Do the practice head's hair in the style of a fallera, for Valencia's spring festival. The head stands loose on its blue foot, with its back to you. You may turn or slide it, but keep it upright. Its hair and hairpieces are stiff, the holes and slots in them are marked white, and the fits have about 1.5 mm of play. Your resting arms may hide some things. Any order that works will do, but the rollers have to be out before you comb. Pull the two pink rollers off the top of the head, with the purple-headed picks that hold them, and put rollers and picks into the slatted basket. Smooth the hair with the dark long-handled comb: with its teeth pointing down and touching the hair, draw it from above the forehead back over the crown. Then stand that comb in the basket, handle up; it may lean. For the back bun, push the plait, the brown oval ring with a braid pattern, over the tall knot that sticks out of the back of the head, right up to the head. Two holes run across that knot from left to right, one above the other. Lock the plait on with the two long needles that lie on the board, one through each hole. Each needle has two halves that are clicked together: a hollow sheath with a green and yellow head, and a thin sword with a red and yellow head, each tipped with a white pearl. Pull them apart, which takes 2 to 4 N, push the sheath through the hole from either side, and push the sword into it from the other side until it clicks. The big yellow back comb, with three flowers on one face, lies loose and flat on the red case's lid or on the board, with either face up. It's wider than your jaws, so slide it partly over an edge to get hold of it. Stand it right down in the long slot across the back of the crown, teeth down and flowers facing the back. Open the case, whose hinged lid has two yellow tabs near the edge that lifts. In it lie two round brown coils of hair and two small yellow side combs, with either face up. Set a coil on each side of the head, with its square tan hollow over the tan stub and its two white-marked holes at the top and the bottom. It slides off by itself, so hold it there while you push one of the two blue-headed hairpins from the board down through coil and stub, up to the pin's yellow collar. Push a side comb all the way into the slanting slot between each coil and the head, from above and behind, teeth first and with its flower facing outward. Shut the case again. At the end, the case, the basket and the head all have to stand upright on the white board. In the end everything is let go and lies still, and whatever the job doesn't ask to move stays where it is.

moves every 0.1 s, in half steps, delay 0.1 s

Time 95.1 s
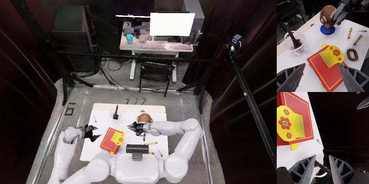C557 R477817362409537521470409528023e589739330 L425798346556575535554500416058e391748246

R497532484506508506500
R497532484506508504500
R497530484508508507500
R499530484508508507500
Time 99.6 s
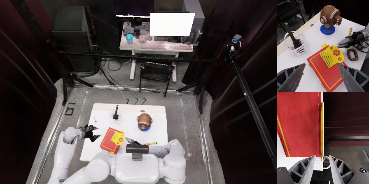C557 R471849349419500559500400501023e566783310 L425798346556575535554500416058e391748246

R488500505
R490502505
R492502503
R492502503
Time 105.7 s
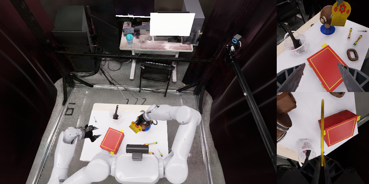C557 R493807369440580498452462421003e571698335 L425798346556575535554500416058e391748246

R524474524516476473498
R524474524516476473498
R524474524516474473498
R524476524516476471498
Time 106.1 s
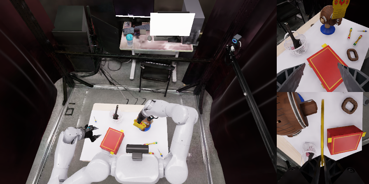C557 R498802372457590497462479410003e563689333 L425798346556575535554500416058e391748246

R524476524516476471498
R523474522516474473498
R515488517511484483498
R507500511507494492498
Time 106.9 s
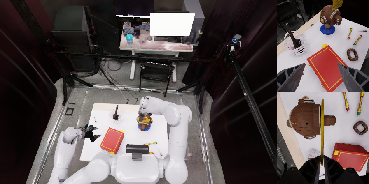C557 R504798377479598502479497402003e553683330 L425798346556575535554500416058e391748246

R508510505502496494498
R508508505502496496498
R504506504
R502504504
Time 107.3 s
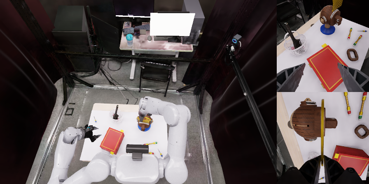C557 R505800377482598502482499402003e552684331 L425798346556575535554500416058e391748246

R502502504
R502502504
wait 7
R500504500
R500506500502500502498
R500508500
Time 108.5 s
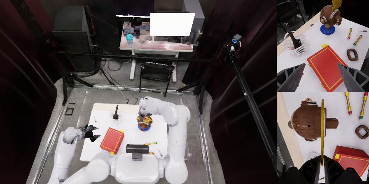C557 R504801378481598504482500402003e552684331 L425798346556575535554500416058e391748246

R502510498
R502508498
R502506498
R500508500
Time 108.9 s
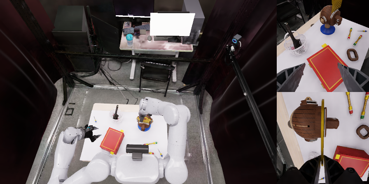C557 R505802378481598503482500402003e552685332 L425798346556575535554500416058e391748246

R500506500
R502506500
R500508500
R500506500
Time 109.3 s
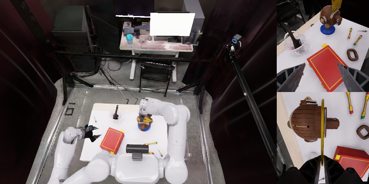C557 R505804378481598503482500402003e552686332 L425798346556575535554500416058e391748246

R500506500
R500508500
R500510500
R500508500
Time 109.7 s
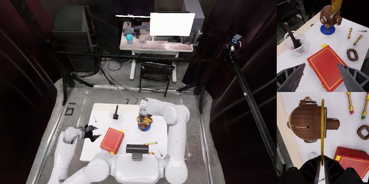C557 R505805378481598503482500402003e552686333 L425798346556575535554500416058e391748246

R500508500
R500508500
R500508500
R500508500
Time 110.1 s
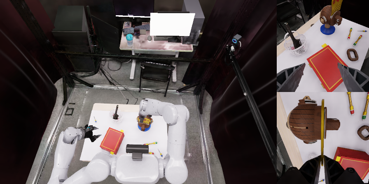C557 R505807378481598503482500402003e552688333 L425798346556575535554500416058e391748246

R500508500
R500508500
R500508500
R500508500
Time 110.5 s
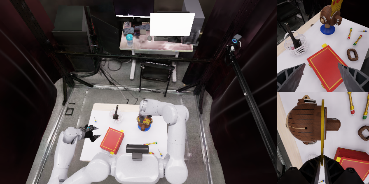C557 R505808378481598503482500402003e552688334 L425798346556575535554500416058e391748246

R502510500
R502508500
R500506500
R500508502
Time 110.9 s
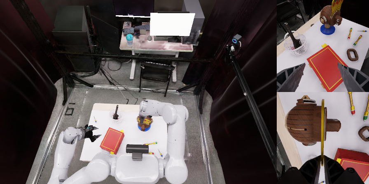C557 R505810378481598503482500402003e552689334 L425798346556575535554500416058e391748246

R500510500
R500510500
R500506500
R500506500
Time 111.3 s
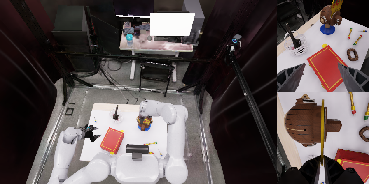C557 R505811378481598503482500402003e551690335 L425798346556575535554500416058e391748246

R500508500
R500510500
R500510500
R500506500
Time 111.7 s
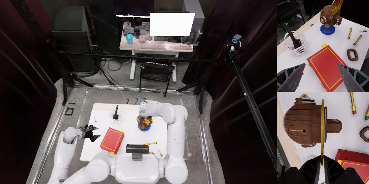C557 R505813378481598503482500402003e551691336 L425798346556575535554500416058e391748246

R500506500
R500508500
R500510500
R500510500
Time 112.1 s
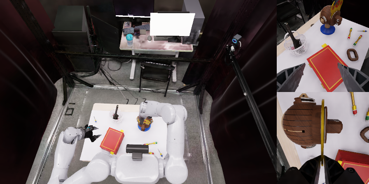C557 R505814378481598503482500402003e551692336 L425798346556575535554500416058e391748246

R500506500
R500506500
R500508500
R500508500
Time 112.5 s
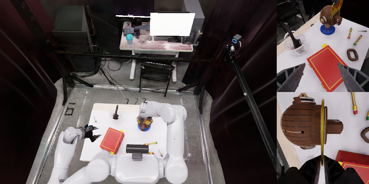C557 R505816378481598503482500402003e551693337 L425798346556575535554500416058e391748246

R500508500
R500506500
R500500500
hold
R500498500
R500496498
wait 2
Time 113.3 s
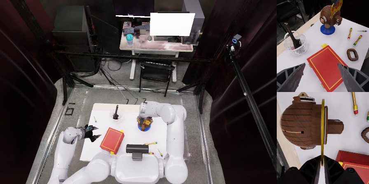C557 R505816378481598503482500402003e550694337 L425798346556575535554500416058e391748246

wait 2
R500500500500500500520
R500500500500500500520
R500500500500500500514
hold
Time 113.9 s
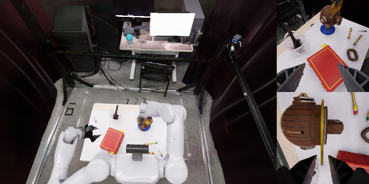C557 R505816378481598503482500402021e551693337 L425798346556575535554500416058e391748246

hold
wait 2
R504482500
R508464499
R510452501
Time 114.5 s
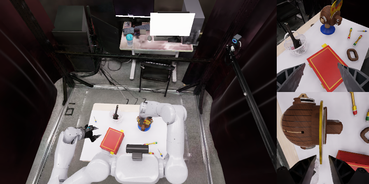C557 R505813377481598503482500402022e551691335 L425798346556575535554500416058e391748246

R510452501
R524450500
R540448499
R562448500
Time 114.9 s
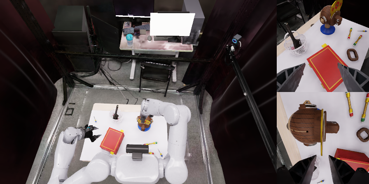C557 R509804377481598503482500402022e554685332 L425798346556575535554500416058e391748246

R574448499
R548468501
R516488503
hold
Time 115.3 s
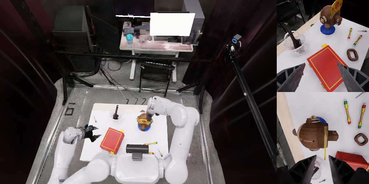C557 R519797377481598504482500402022e561679326 L425798346556575535554500416058e391748246

hold
L499522484511500511471
L498544470523502522471
L503550460525502522483
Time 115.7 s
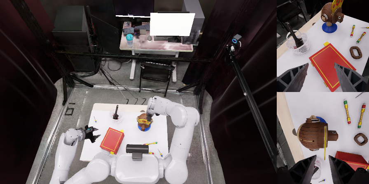C557 R519797377481598504482500402022e561679326 L424801345551576540553509416039e394748242

L505552458525500522500
L505552456525500522500
L505552456523500522500e555470433
L505552456523500522500e552464441
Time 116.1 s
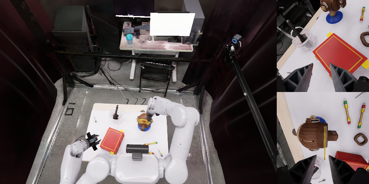C557 R519797377481598504482500402022e561679326 L423812337536574557547539421029e408748225

L507554452521502523500
L507554454523500522500
L507552456523500520500
L505556454523500522500
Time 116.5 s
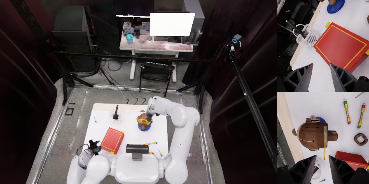C557 R519797377481598504482500402022e561679326 L423821330525568568537558428029e418744217

L505556456523500522500
L509556456523498520500e545502481
L509554456523498522500e539508489
L521558453523500522500
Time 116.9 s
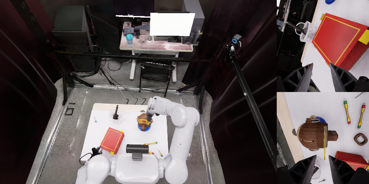C557 R519797377481598504482500402022e561679326 L423831323514558581524577441029e429745212

L529556456523500522500
L543552463521500519500
L550544469519500515500
L548536475515500511500
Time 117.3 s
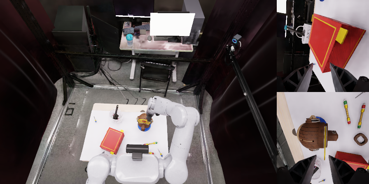C557 R519797377481598504482500402022e561679326 L429841315506545589509589455029e438749211

L541528481509498509500
L537518486506498506500
L533512490506500504500
L524510494506500502500e504510504
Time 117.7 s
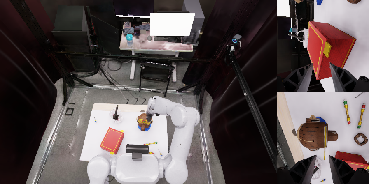C557 R519797377481598504482500402022e561679326 L438845311503538593502593462029e443753211

L520510495504500502500
L518508495
L514506497502500502500
L512504497
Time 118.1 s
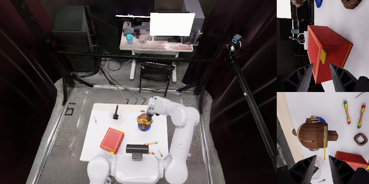C557 R519797377481598504482500402022e561679326 L441847310503536593501593464029e444754212

L512504497502500502500
L512504497
L512504499504500502500
L508502501
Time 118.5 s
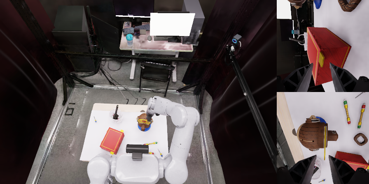C557 R519797377481598504482500402022e561679326 L443848310502535594499594465029e445755212

L504502500
hold
hold
L501504514
L502510528
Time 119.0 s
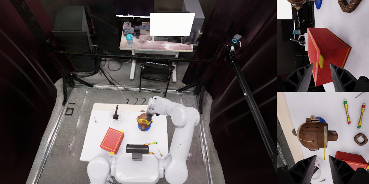C557 R519797377481598504482500402022e561679326 L444848310502534594499594466029e446756212

L502510530
L500508526
L500510524
L500510524
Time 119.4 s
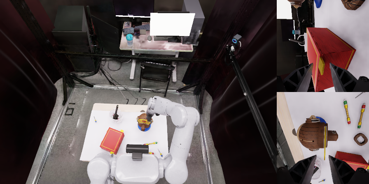C557 R519797377481598504482500402022e561679326 L444850315502534594499594466029e446759214

L499494514497500492488
L500480504493500484488
L494464502490500473493
L490456501486500467500
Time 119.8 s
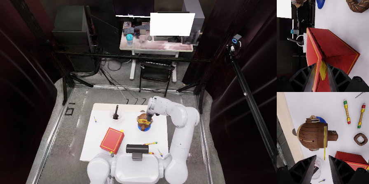C557 R519797377481598504482500402022e561679326 L444848318505537593508592462018e445759214

L486448505486502465500
L484448505488502465500
L482450507488502467500
L479454509488502467500
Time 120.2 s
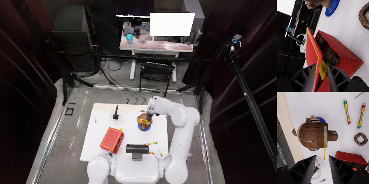C557 R519797377481598504482500402022e561679326 L442840318516544588532582453018e438751211

L475456510488502467500e442466504
L473456510486502467500e435466508
L473458510486502467500
L471462512488502467500
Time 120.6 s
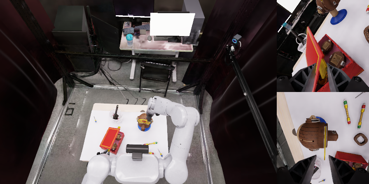C557 R519797377481598504482500402022e561679326 L438831320528547584553565446018e428744212

L467464512492498467500
L465466514498492468500
L461472513498488468500
L459476513498486468500e461482519
